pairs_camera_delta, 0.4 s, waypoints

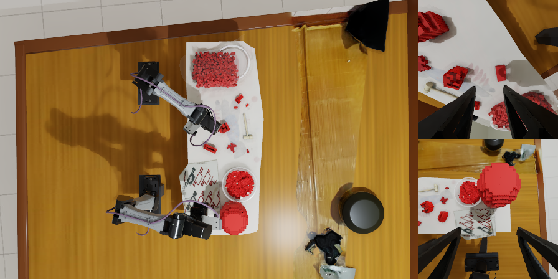R -5 321 1705, 49 0 87, 0 100 0, 90. L -24 -101 1907, 11 -2 99, -73 -68 6, 45. Camera 1996, -4 0 -100

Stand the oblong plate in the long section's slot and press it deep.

R: position x=+0 y=+0 z=+0 | L: position x=-14 y=-20 z=+10 rotation rx=+8.4 ry=+12.1 rz=-11.8 grip=+6
